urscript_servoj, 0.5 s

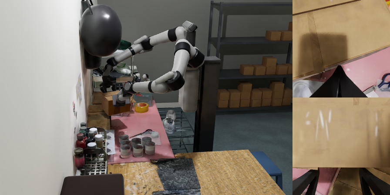R joints -68 32 -76 -57 23 -22 -71, 485 -111 221, -22 50 -84, 90 43 2, 57. L joints -39 53 -55 -110 27 21 -42, 428 27 204, 7 -72 -69, -99 -10 1, 0. Camera 453 1796 897, -10 -93 -34, -99 11 0
servoj([-1.1802, 0.5503, -1.3270, -0.9950, 0.4013, -0.3760, -1.2462]) # right
rq_move(93) # right
servoj([-0.6805, 0.9173, -0.9556, -1.9253, 0.4742, 0.3642, -0.7251]) # left
rq_move(255) # left

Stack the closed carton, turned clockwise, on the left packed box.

servoj([-1.1680, 0.5022, -1.3065, -0.9953, 0.4560, -0.2841, -1.2027]) # right
rq_move(91) # right
servoj([-0.7053, 0.8008, -0.8896, -1.7722, 0.4158, 0.2915, -0.8729]) # left
